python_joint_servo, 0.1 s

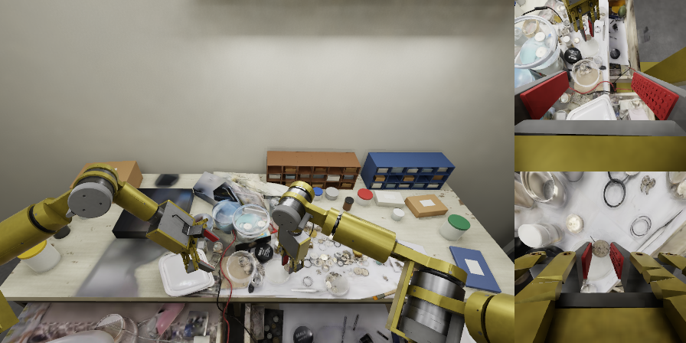R joints -54 106 -151 61 25 -92 -64, 468 -101 39, 1 0 -100, -82 -57 -1, 27. L joints -124 -68 145 -111 -57 78 25, 418 121 188, 0 -57 -82, -100 0 0, 83. Torso joints 268. Base. Camera 58 -2 808, 75 1 -66, 1 -100 0
right.servo_j([-0.935, 1.842, -2.644, 1.071, 0.428, -1.609, -1.120])
right.gripper.move(0.027)
left.servo_j([-2.163, -1.191, 2.534, -1.933, -0.995, 1.363, 0.440])
left.gripper.move(0.083)
torso.move(0.268)
base.move(0.000, 0.000, 0.000)

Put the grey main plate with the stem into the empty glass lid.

right.servo_j([-0.925, 1.868, -2.648, 1.029, 0.430, -1.596, -1.247])
right.gripper.move(0.025)
